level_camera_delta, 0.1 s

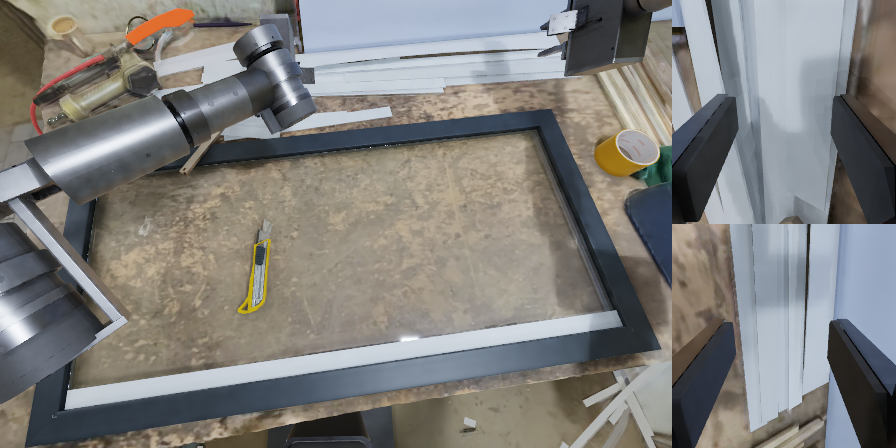R 385 386 489, -5 82 57, -7 -57 82, 36. L -93 488 488, -2 79 62, 4 62 -79, 36. Camera 525, 1 94 33, 100 -1 0

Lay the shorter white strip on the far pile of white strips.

R496500500499500500499 L497502500500500500499
